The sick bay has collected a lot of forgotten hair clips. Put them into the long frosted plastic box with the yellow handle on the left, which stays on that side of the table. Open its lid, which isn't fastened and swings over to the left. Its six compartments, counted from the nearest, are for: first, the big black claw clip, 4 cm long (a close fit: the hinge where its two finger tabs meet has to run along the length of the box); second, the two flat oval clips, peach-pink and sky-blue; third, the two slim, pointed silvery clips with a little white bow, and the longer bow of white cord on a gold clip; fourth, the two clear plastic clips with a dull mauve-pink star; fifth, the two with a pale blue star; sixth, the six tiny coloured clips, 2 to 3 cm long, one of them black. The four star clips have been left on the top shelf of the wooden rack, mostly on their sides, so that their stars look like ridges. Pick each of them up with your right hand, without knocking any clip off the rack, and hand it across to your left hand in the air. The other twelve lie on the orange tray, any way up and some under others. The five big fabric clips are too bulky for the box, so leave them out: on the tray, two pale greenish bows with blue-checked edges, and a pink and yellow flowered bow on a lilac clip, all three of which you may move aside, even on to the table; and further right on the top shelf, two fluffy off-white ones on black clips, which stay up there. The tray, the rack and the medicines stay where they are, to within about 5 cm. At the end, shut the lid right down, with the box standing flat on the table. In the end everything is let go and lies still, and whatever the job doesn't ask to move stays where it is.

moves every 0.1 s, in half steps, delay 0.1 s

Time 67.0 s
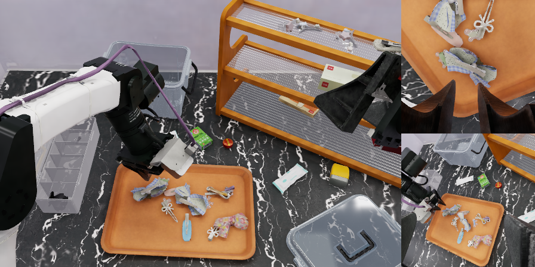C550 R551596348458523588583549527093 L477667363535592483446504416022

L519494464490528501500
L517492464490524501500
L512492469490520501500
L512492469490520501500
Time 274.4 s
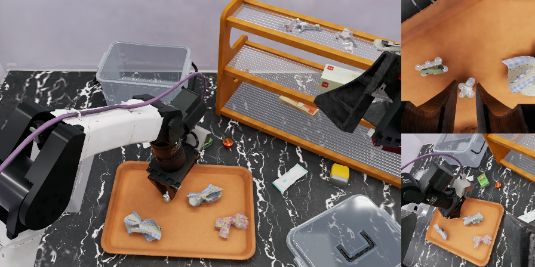C550 R551596348458523588583549527093 L484684363509599514585500447016

L493508493498498502491
L493508493498500502494
L493508493498500502495
L493508493498500502504
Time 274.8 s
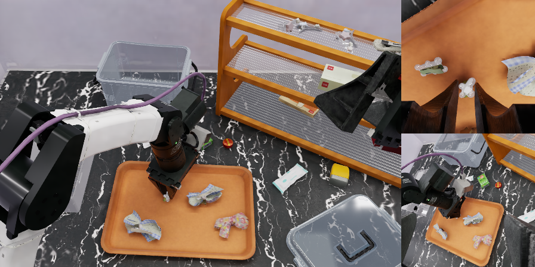C550 R551596348458523588583549527093 L484684363510599514585499447016

L493508493
L493508493
L493508493
L493506493
L493506493
L493508493
L493508493
L493508493
L493508493
L493506493
L493508493
L493508493
L493492493
L493478493
L491442493
L492408495
L473378514504494500500
L457354542514488495500
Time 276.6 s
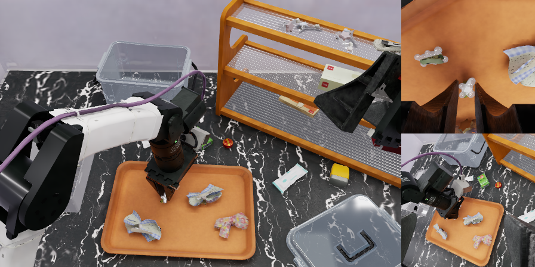C550 R551596348458523588583549527093 L483680362507599511585500448016

L427356560520480494500
L407362572524478494500
L407390570524480494500
L415416563522484496500
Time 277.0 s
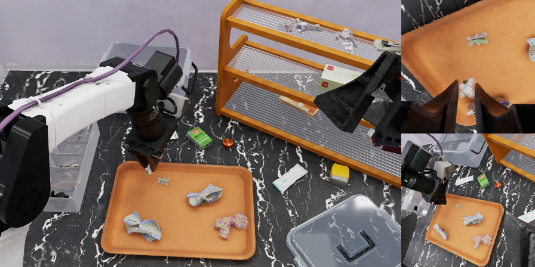C550 R551596348458523588583549527093 L473666371508598519591500459016

L426432558522488496500
L455442542520494498500
L456444548522494496500
L453446558528494496500
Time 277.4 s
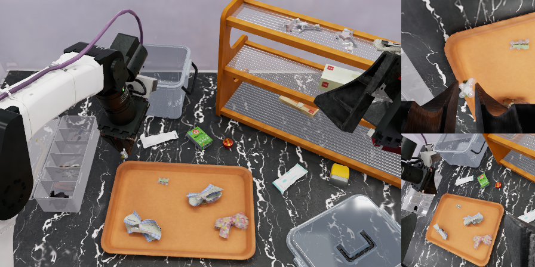C550 R551596348458523588583549527093 L460663377506597523595501469016

L440444573532490493500
L451446564530492494500
L451448564530492496500
L453448564530494496500
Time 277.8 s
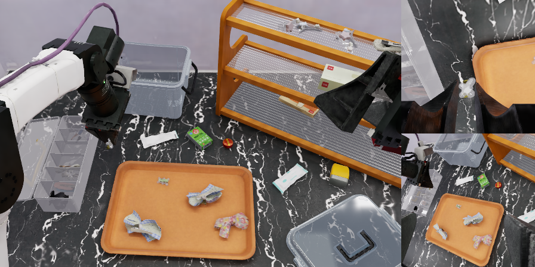C550 R551596348458523588583549527093 L450663385505595529598501478016

L444450573532490495500
L453452562528494496500
L449454566528492496500
L451458570528492496500
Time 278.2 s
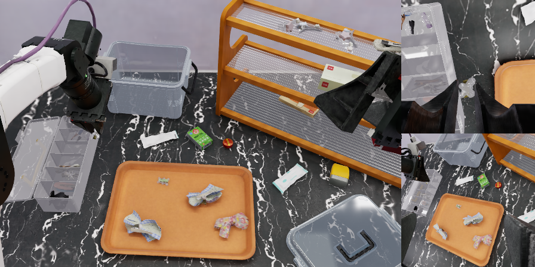C550 R551596348458523588583549527093 L441662391504593536599501486016

L450460574528492496500
L455464570526494498500
L463480563524496498500
L476492552520498498500
